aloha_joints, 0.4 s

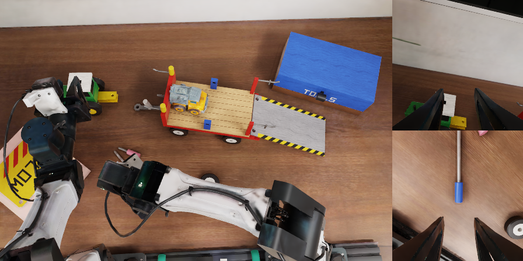R joints 69 114 89 -56 6 28, 168 128 94, 13 11 -98, 63 -77 0, 39. L joints 12 76 29 42 11 -10, 404 305 241, 100 3 -8, 4 -98 20, 39. Camera 23 28 898, 36 -2 -93, -4 -100 0
[0.211, 1.326, 0.507, 0.738, 0.194, -0.177, 0.39, 1.199, 1.998, 1.560, -0.984, 0.098, 0.497, 0.39]

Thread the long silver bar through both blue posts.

[0.211, 1.326, 0.507, 0.738, 0.194, -0.177, 0.40, 1.186, 2.057, 1.512, -0.872, 0.092, 0.485, 0.40]
